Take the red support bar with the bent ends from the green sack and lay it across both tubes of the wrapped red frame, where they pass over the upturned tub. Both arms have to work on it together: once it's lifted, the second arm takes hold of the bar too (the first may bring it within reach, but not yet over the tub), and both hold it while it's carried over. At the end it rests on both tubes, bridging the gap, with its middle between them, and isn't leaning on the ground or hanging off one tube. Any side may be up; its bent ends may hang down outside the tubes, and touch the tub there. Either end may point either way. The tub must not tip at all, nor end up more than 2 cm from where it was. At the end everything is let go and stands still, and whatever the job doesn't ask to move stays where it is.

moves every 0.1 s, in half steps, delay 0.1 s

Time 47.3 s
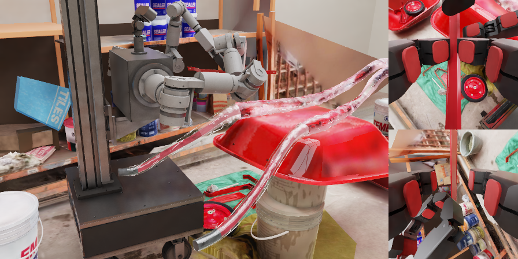C520 R566606746517547586490588454078e546594595 L554608753564575484476500403002e469591776 E500538

R503508517
R503508517500500500505
R502508516500498500507
R502506514
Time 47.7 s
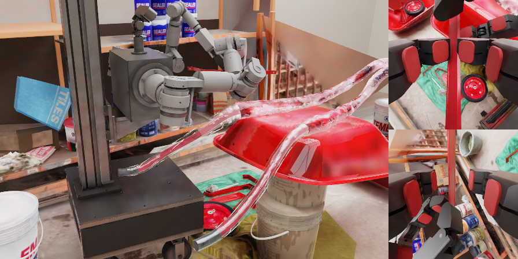C520 R567608750517547586490588454077e545592596 L554608753564575484476500403002e469591776 E500538

R501506512
R500506509500500500506e501488498
R502504510500500500506e503486497
R500502509
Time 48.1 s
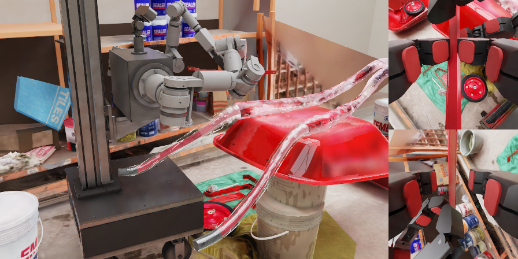C520 R567609752516547587490588454077e544591597 L554608753564575484476500403002e469591776 E500538

R501504507
R501504507500500500506
R501502507500500500506
R499502506
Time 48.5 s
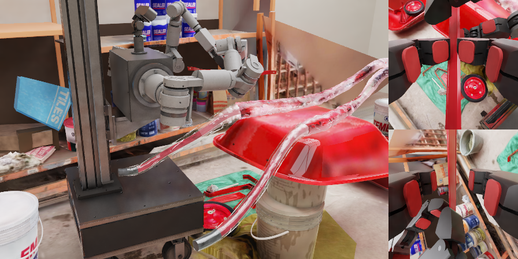C520 R568610754516547587489588454076e544590598 L554608753564575484476500403002e469591776 E500538

R500502504
R500502504500500500505e504488495
R500502504e505486494
R500500504
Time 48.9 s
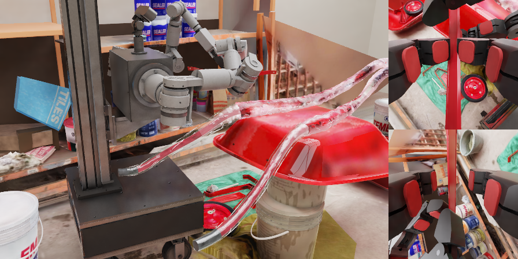C520 R567611755516547587490588454076e544589598 L554608753564575484476500403002e469591776 E500538

R500502504
R500502504500500500509
R500502504
R500502504
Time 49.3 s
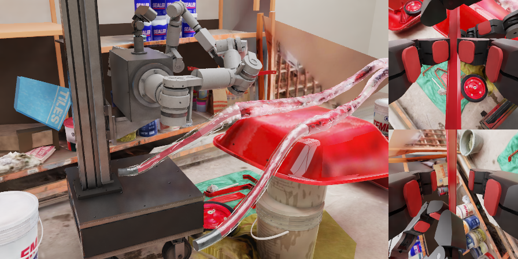C520 R568611756517547587489588454075e543588598 L554608753564575484476500403002e469591776 E500538

hold
R501502503500500500508e504488495
R500502504e504486495
hold
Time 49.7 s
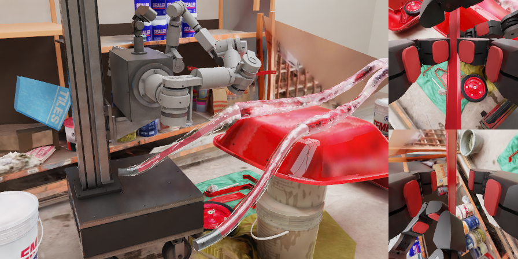C520 R568612757516547587490588454074e543587598 L554608753564575484476500403002e469591776 E500538

R499500502500500500460
R500500500500500500460
R500500500500500500483
R500500500500500500482
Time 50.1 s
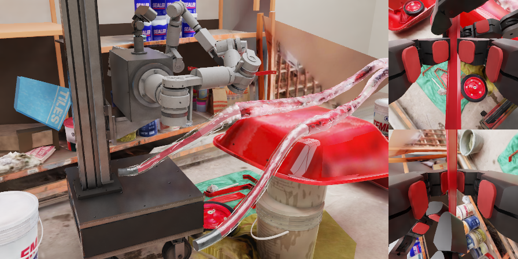C520 R568612757517547587489588454012e543587598 L554608753564575484475500403002e469591776 E500538

hold
hold
hold
hold
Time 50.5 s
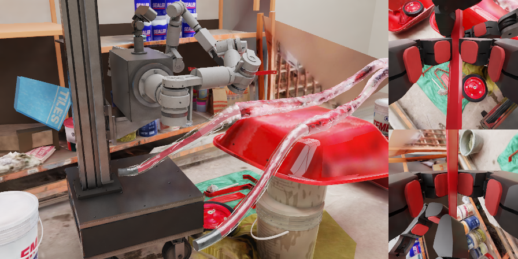C520 R568612757517547586489588454001e543587598 L554608752564575483475500403002e469591775 E500538

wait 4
B499495495
B498491489
B496487484
B495483482
B495482480
B495481478
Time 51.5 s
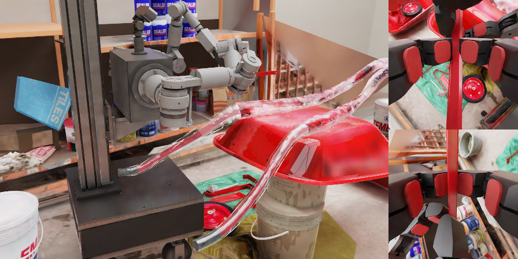C520 R571612752518547586488588454001e543587593 L557608747564575482473500404002e472591772 E500538

B495481478
B494481477
B494481477
B494481477
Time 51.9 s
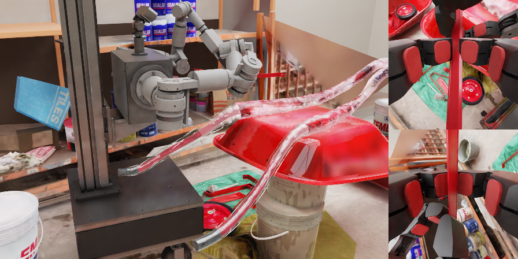C520 R576612741521547585487588455001e542587584 L562608738563575480469500405002e478591766 E500538

B494481477
B495481477
B495482477
B495482477
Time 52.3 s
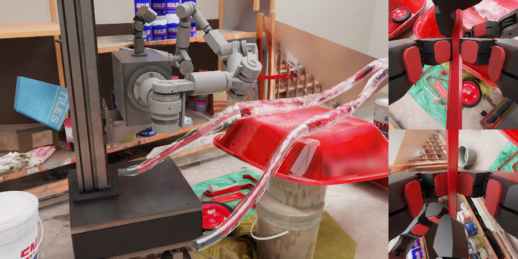C520 R581612731525547584485588455001e541587575 L567608727562575477466500406002e484591759 E500538

B495482477
B494481478
B494481478
B494481478
